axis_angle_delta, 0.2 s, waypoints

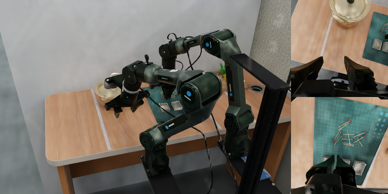R 330 -5 39, 1 0 -100, 13 -99 0, 5. L 168 219 112, 37 10 -92, 27 -96 0, 60. Camera -690 379 734, 81 -23 -54, -27 -96 0

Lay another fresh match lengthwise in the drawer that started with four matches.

right position: 3.4 -1.6 0.5; rotation: 0.02 -0.31 0.95 6.9; gripper: 1.1
left position: 0.0 0.0 0.0; rotation: 0.21 0.57 -0.80 0.1; gripper: 6.0
